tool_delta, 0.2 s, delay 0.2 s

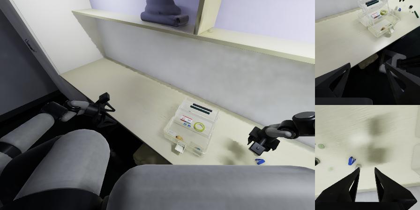R 485 575 281, 0 100 0, -63 0 78, 38. L -231 483 401, 71 67 21, 32 -4 -95, 90. Base. Camera 683, 0 71 71, 100 0 0

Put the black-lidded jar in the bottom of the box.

R477447510500501509501 L500500500500500500500 B500500500
